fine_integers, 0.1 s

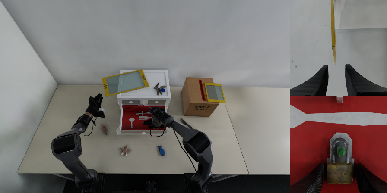R 320 -71 102, 13 0 -99, 1 -100 0, 41. L 457 290 235, 95 -32 -1, -1 1 -100, 21. Camera -100 12 1055, 57 -1 -82, 1 -100 2
32034,-7115,10188,31322,231,2123,4148,45726,29025,23493,-10371,14583,-14378,2126

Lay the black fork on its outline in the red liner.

32016,-7169,10427,31301,120,1977,4122,45726,29025,23492,-10382,14585,-14379,2178
